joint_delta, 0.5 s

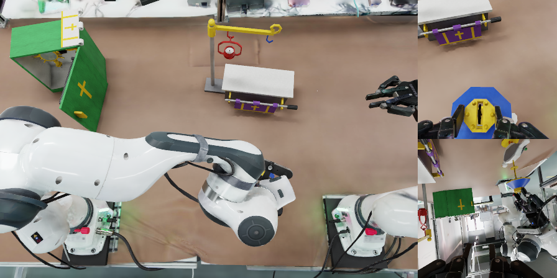R joints 13 -27 -43 -149 46 83 58, 306 -446 371, -10 97 -21, -99 -7 14, 24. L joints -49 17 -42 -112 51 127 -98, 112 -122 237, 49 -21 -85, -40 -92 -1, 42. Camera -38 26 1051, 32 2 -95, 0 -100 -2

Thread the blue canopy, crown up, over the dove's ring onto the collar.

R500500500500500500500499 L496491508490499510500460
